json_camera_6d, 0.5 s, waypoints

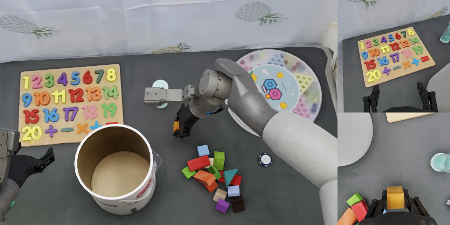R 23 41 1143, -35 39 85, 5 -90 43, 28. L -319 87 995, 13 -50 86, 99 15 -7, 72. Camera 1149, 0 -38 -92
{"right": {"position": [0.023, 0.041, 1.143], "rotation": [-0.934, -0.195, -0.300, 0.048, -0.899, 0.435], "gripper": 0.028}, "left": {"position": [-0.319, 0.087, 0.995], "rotation": [0.097, -0.855, -0.509, 0.986, 0.151, -0.067], "gripper": 0.072}}

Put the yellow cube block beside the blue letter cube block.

{"right": {"position": [0.016, 0.047, 1.176], "rotation": [-0.954, -0.244, -0.177, 0.164, -0.913, 0.373], "gripper": 0.017}, "left": {"position": [-0.319, 0.087, 0.995], "rotation": [0.097, -0.855, -0.509, 0.986, 0.151, -0.067], "gripper": 0.072}}
